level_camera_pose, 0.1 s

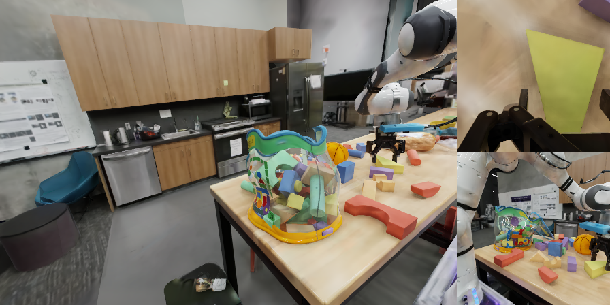R 685 368 793, -4 98 -19, -98 0 19, 76. Camera 400, -3 30 95, 100 10 0
R671592448496598481402500519076

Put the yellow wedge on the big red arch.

R672593449496598482402499519076
